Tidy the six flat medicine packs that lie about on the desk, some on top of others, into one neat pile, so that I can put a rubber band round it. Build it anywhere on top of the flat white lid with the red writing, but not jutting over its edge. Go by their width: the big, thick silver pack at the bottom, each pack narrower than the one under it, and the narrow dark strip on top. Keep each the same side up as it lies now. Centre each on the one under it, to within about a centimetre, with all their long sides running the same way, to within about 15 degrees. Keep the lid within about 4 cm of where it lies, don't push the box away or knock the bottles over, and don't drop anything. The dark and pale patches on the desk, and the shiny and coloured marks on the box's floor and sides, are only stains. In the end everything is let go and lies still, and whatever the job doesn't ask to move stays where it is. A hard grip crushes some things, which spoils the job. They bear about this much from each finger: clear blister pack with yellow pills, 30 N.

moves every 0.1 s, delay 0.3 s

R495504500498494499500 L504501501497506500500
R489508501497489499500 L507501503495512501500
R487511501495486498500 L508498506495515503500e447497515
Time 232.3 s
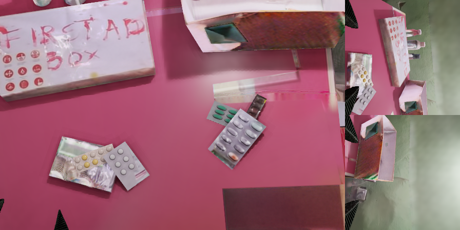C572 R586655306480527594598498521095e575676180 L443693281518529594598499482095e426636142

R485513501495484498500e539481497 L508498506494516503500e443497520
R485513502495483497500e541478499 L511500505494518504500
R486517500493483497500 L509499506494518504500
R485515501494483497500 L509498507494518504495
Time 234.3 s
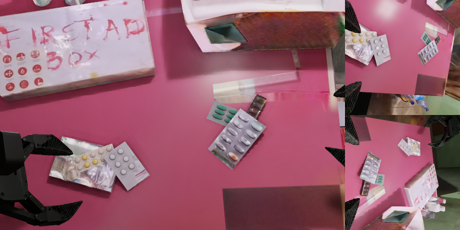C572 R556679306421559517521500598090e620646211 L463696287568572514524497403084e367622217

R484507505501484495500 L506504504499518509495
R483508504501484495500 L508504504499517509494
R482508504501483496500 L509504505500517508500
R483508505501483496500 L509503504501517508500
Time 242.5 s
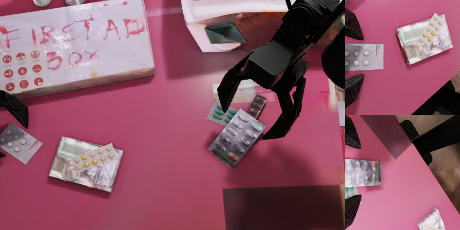C572 R530702309469583454422506562080e594638267 L425714307534591477445499417063e382603258

L528472497503485503500
L533480493502483504495
L533485494503482505495
L533490491502482505494
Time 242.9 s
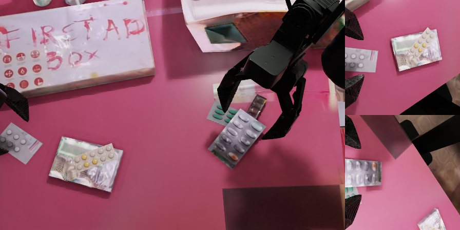C572 R530702309469583454422506562080e594638267 L430704306533593484457499410063e379598252

L533492492501483505500
L533495493501483505495
L532497492500484505500
L520499493500492504500
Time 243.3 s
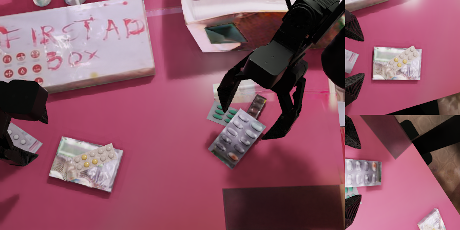C572 R530702309469583454422506562080e594638267 L443700304529595495485500401059e379592250

L517501496500493503500
L518503496499489503500
L519502496499490503500
L512501499500494502500
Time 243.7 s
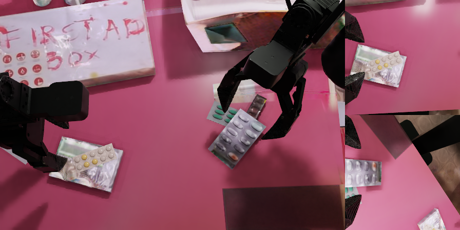C572 R530702309469583454422506562080e594638267 L453699302524597501505500400055e386588258

L509502500500495502495
L509504499500494502495
L509504499500496501500
L507503499499496501500
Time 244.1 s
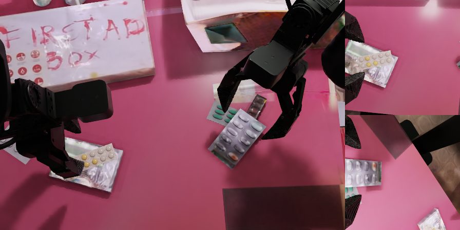C572 R530702309469583454422506562080e594638267 L459699300520598503518500402054e391587263

L506503500499496501500
L506503500500496502500
L506504499500496502500
L505502499
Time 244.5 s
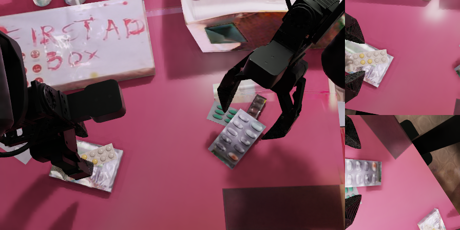C572 R530702309469583454422506562080e594638267 L462701299518598504525499403051e395587267

hold
hold
hold
hold
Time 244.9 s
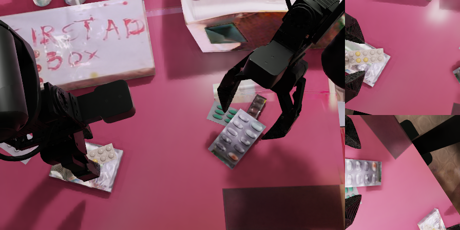C572 R530702309469583454422506562080e594638267 L464702299516599505528500404051e398588269

L498514501500495499500
L496526501501492498500
L495524497499494499500
L497515496498497500500
L500510500
L500508499
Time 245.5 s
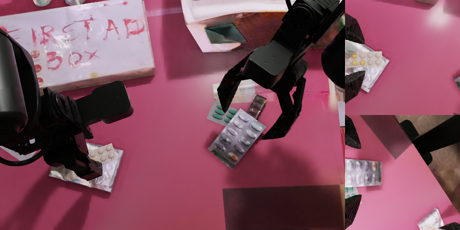C572 R530702309469583454422506562080e594638267 L463707300518598507534501406051e397591270

L499506499
L499503501500500500493
L499502501500500500493
L500501500500500500486
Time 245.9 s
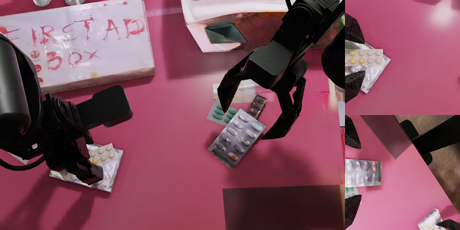C572 R530702309469583454422506562080e594638267 L463711299518598506536499407051e397593271

L500501499500500500486
L500500500500500500486
L500500499500500500488
L499500500500500500492
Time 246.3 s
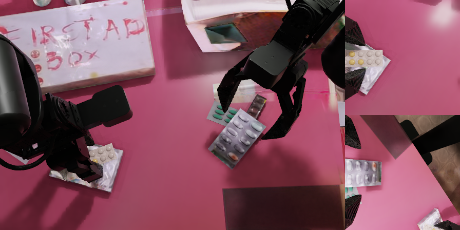C572 R530702309469583454422506562080e594638267 L463711300518598506536500407040e397594271

L499501500500500500494
L499501500500500500494
L499500500500500500494
L499495500500500500504
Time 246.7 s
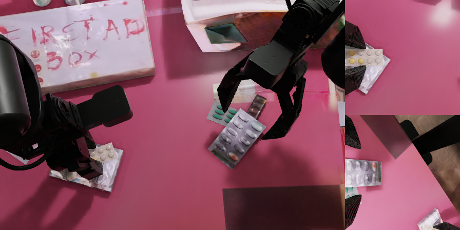C572 R530702309469583454422506562080e594638267 L463711300518598506536499407032e397593271

L499490500
L501481500
L502474501
L503481502
L503491502
L502497500
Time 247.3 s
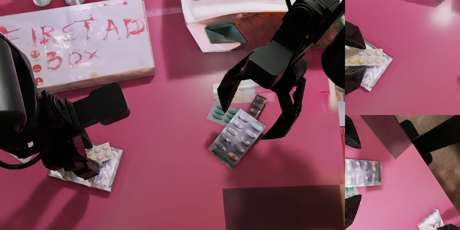C572 R530702309469583454422506562080e594638267 L462707299517598506536499407031e396592270

L501498500
L502498500
L502498500
hold
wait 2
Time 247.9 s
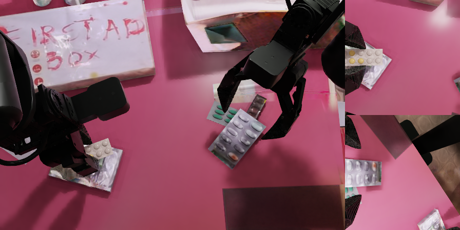C572 R530702309469583454422506562080e594638267 L463704300517598506536499407031e396590269

hold
L504503508500506500500
L508505516500512501500
L511503524501514501500
L512501525501515501500
L512498527501516501500
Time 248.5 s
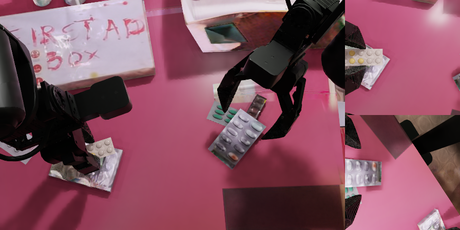C572 R530702309469583454422506562080e594638267 L464704301518598505530499405031e398589270

L512496526500516501500
L510504524501514501500
L508514521501512501500
L503523510499506501500
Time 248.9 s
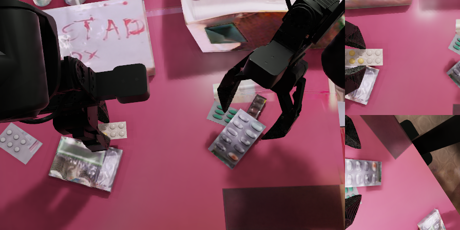C572 R530702309469583454422506562080e594638267 L470703311518598501507500400031e405589275

L499527504
L498522500
L498515499
L499508501
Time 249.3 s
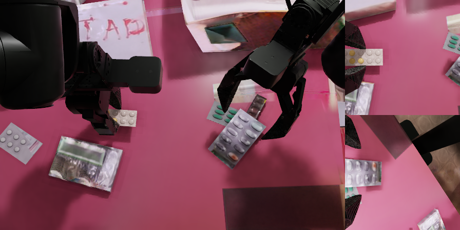C572 R530702309469583454422506562080e594638267 L473708318517599500494501400031e411591278

L499506501
L499503501501501500514
L499502501501501500514
L499500500500500500512
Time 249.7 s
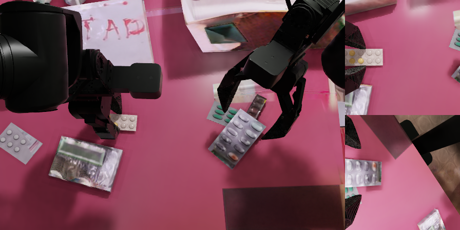C572 R530702309469583454422506562080e594638267 L473713317517599499494500400031e412594280

L499499501500500500505
L495488495500501501509
L491477489500503503508
L486485480501505505521
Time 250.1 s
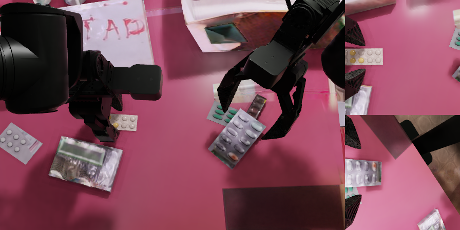C572 R530702309469583454422506562080e594638267 L473714318517599499493501400044e412594279

L483499475501507506518
L487505481500505504513
L489503485501504503520
L488502484501504504516
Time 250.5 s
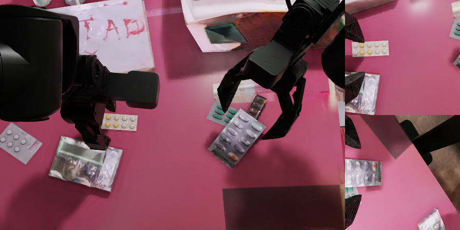C572 R530702309469583454422506562080e594638267 L469708312512599499488501401058e410589277

L488503481500504504512
L492502489501503503505
L493501491500502502515
L494500492500502502514
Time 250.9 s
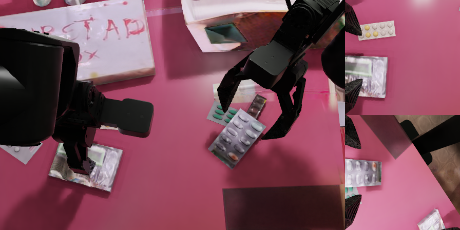C572 R530702309469583454422506562080e594638267 L464710304507600499482500402079e408587276

L494500492501502502511
L495500494501502502506
L495500494
L494499494500502501500
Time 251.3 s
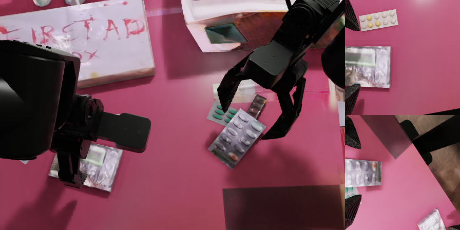C572 R530702309469583454422506562080e594638267 L462710300503600499478500402092e408586275

L494499494500502502500
L496500496
L498501498
hold
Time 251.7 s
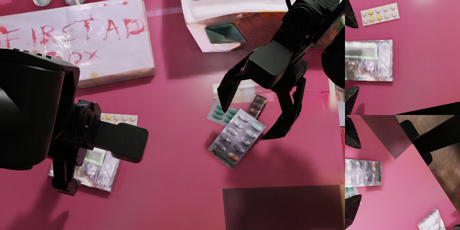C572 R530702309469583454422506562080e594638267 L460709298501600500476500403096e407585275

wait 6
L499511500
L499522500
L499518499
L500512499
